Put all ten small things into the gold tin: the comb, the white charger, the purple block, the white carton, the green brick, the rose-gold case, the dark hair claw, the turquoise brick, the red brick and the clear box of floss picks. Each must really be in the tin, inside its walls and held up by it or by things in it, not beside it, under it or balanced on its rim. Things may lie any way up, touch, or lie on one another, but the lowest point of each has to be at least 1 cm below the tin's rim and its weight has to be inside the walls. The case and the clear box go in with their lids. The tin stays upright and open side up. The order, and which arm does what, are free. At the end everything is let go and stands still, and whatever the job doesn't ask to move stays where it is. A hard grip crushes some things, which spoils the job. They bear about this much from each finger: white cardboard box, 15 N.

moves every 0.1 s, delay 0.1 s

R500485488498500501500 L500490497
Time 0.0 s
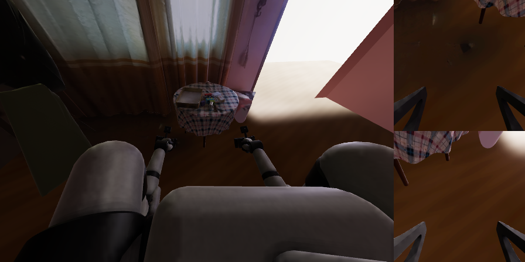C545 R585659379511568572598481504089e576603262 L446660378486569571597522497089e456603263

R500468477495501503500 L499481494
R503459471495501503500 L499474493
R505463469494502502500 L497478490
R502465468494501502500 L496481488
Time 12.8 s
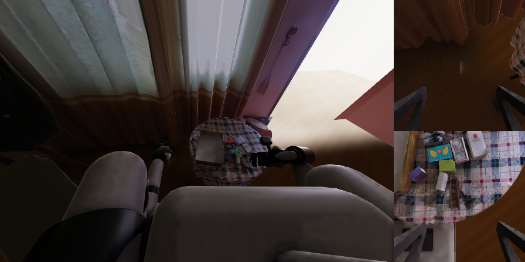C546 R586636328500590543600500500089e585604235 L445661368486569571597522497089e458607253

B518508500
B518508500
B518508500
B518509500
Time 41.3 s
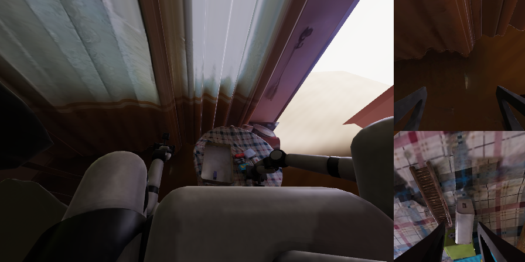C547 R584674313501600499402501521041e614557269 L446664367487569571597522497089e458610251

R498507502
R499505503
R499502503501501501495
R498500504501501501495
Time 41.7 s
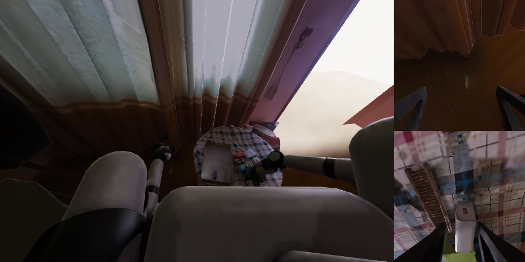C547 R584677313500600499402501521040e613558269 L446664367487569571597522497089e458610251

R499499504501500500492
R499499503501500500492
R499499503501500500492
R499499502501501500492
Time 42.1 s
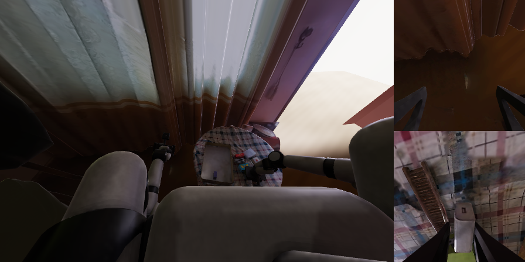C547 R584677313500600499402500521028e613559269 L446664367487569571597522497089e458610251

R499499502501500500492
R499499501500500500492
R500499501500500500492
R499498501500500500495
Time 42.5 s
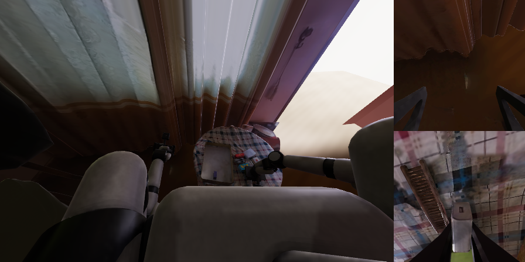C547 R583677314500600500402500522022e613559269 L446664367487569571597522497089e458610251

R500499500500500500495
R500499500500500500506
R500499499
R500499499
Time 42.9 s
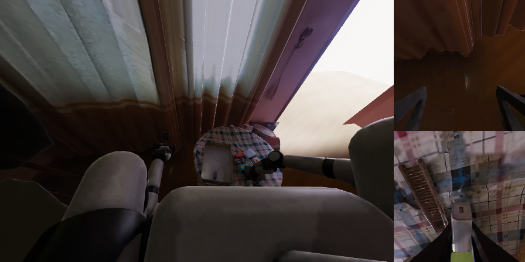C547 R583677314500600500402500522021e614559269 L446664367487569571597522497089e458610251

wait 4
R498490497
R495481495
R496470496
R501465501
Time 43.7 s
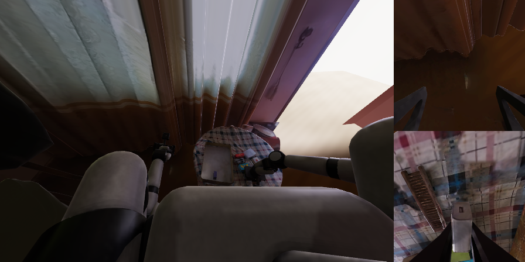C547 R581673312499600499402499521022e615556268 L446664367487569571597522497089e458610251

R496468510501507499500
R487475514500514499500
R476485518500517500500
R471491521500518500500
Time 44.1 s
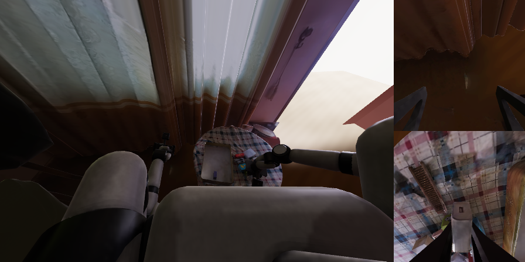C547 R578663316500600499407501537022e616551268 L446664367487569571597522497089e458610251

R470495523501519500500
R468496522501518501500
R468498519500518501500
R468499519499519501500
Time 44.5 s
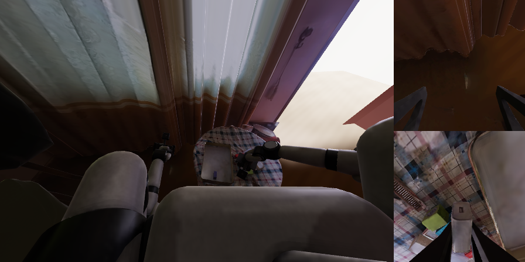C547 R568662325502600501420501560022e613556271 L446664367487569571597522497089e458610251

R467498520500518502500
R468498520500518502500
R470499518499519501500
R469498519499519501500
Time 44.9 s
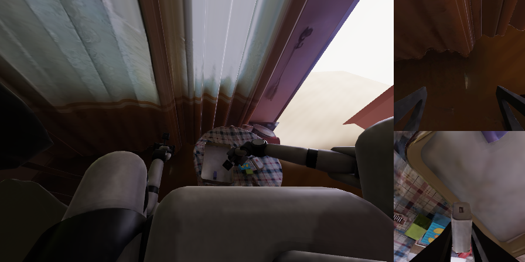C547 R558662333500600501436499577022e609562275 L446664367487569571597522497089e458610251

R470499520500519501500
R471499520500519500500
R470500519499519501500
R469499519499519501500
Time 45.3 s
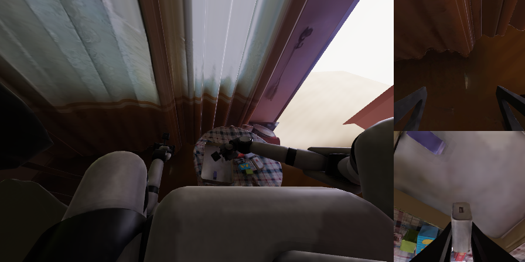C547 R547661341501600502459499591022e601571280 L446664367487569571597522497089e458610251

R470500519499519501500
R469502519499519501500
R470506519500519501500
R470508519500518501500
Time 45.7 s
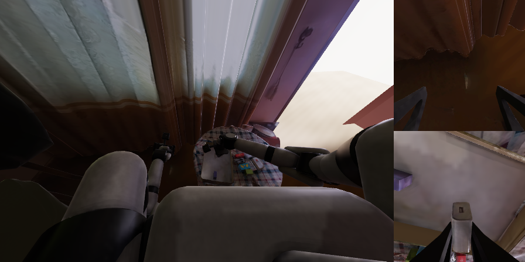C547 R536663350500600501490499599022e587579286 L446664367487569571597522497089e458610251

R474512515500517501500
R479513512500515501500
R483512508500512501500
R490506505500506500500
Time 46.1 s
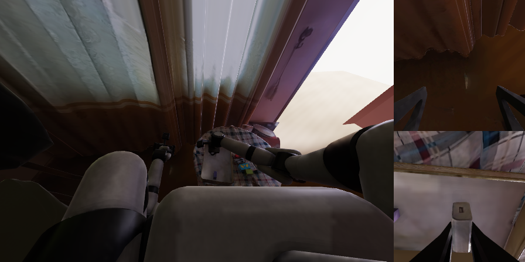C547 R529668354500600500509500600022e575584289 L446664367487569571597522497089e458610251

R494506503500503500500
R498508503
R500509502501502500500
R498508501
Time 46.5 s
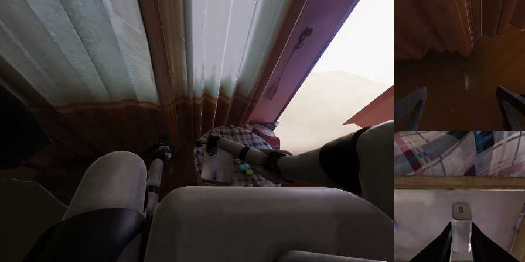C547 R527671355500600499514501599022e570586290 L446664367487569571597522497089e458610251

R497506503
R497506503500501500500
R497506503
R497505502
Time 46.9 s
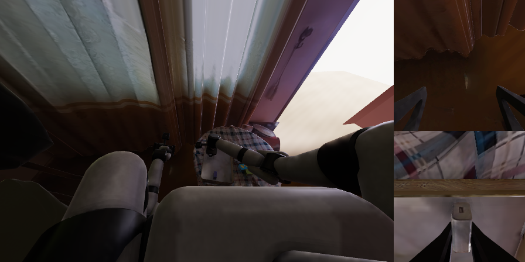C547 R527675356500600499516501599022e567587289 L446664367487569571597522497089e458610251

R497502502
R499499502
R499498502
R499498502
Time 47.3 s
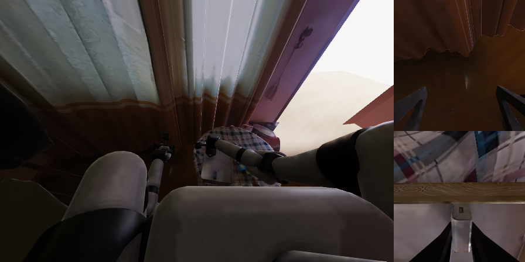C547 R526676356500600499516501599022e566587290 L446664367487569571597522497089e458610251

R499498502
R499498502
R500498501
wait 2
R500499500500500500514
R500499500500500500508
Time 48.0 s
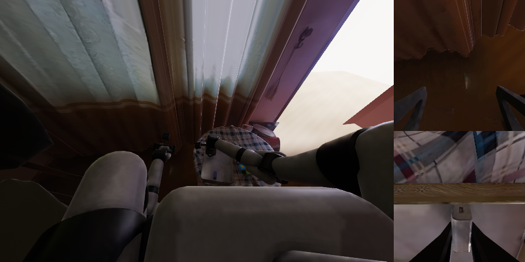C547 R526676356500600499516501599023e566587290 L446664367487569571597522497089e458610251

R500498500
R500497500
R500477499
R499457499
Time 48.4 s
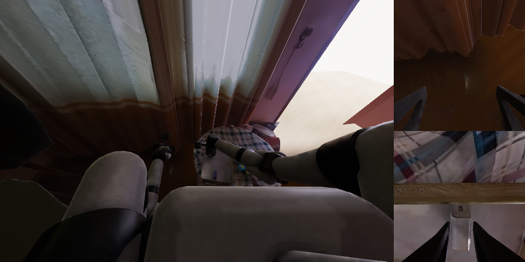C547 R526675356500600500516500599030e567586290 L446664367487569571597522497089e458610251

R510465494500493500514
R524486487501485500514
R535504475498482498509
R537508472497482497500
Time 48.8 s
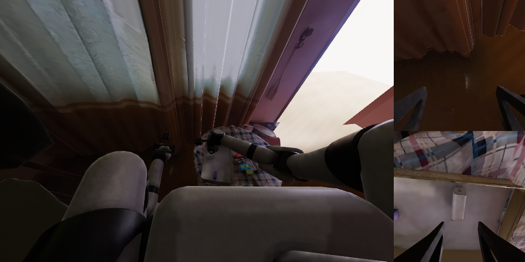C547 R529663355499600503502497600042e579582289 L446664367487569571597522497089e458610251

R530502477498482499500
R527499478499481500500
R527498479499481500500
R530499479500481499500
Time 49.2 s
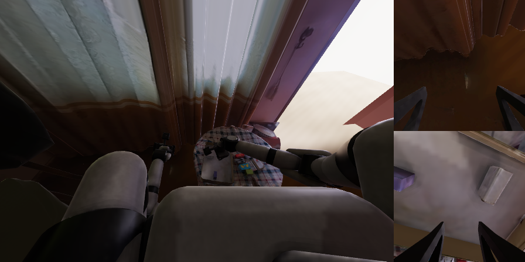C547 R540665345499600501475499597043e593577283 L446664367487569571597522497089e458610251

R530500479499482499500
R529499479499481499500
R529499480500481499500
R528498480500481500500
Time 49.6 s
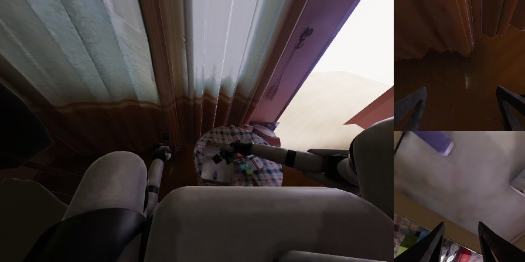C547 R551665337499600500450500587043e603570278 L446664367487569571597522497089e458610251

R528499480500482499500
R529498481500482499500
R528498479500481499500
R528498480500481499500
